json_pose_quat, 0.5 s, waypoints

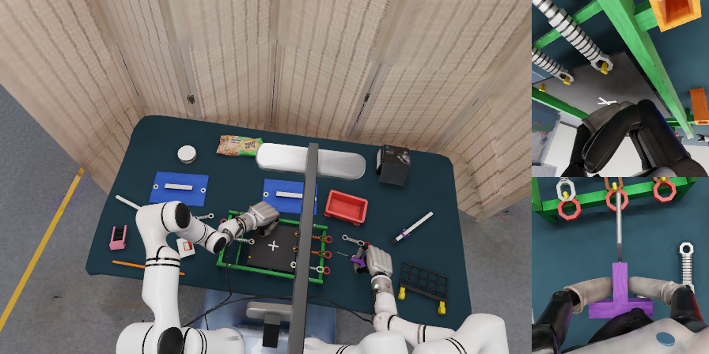R 309 -279 87, 10 39 -92, 97 -25 0, 12, tips 14 97 113, 4 114 148, -8 77 94, -25 82 78, -43 75 77. L 387 28 74, -44 -42 -79, 80 -58 -14, 0, tips 14 98 105, 43 104 136, 34 76 79, 51 74 70, 61 80 51. Camera 14 26 1205, 46 3 -89, 10 -99 2
{"right": {"position": [0.309, -0.279, 0.087], "rotation": [0.125, -0.775, -0.598, -0.162], "gripper": 0.012, "thumb": [0.014, 0.097, 0.113], "index": [0.004, 0.114, 0.148], "middle": [-0.008, 0.077, 0.094], "ring": [-0.025, 0.082, 0.078], "little": [-0.043, 0.075, 0.077]}, "left": {"position": [0.387, 0.028, 0.074], "rotation": [0.082, 0.832, 0.452, -0.311], "gripper": 0.000, "thumb": [0.014, 0.098, 0.105], "index": [0.043, 0.104, 0.136], "middle": [0.034, 0.076, 0.079], "ring": [0.051, 0.074, 0.070], "little": [0.061, 0.080, 0.051]}}

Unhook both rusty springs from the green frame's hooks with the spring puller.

{"right": {"position": [0.320, -0.266, 0.067], "rotation": [0.189, -0.720, -0.633, -0.213], "gripper": 0.000}, "left": {"position": [0.377, 0.037, 0.062], "rotation": [0.077, 0.830, 0.454, -0.315], "thumb": [0.014, 0.098, 0.106], "index": [0.043, 0.103, 0.135]}}
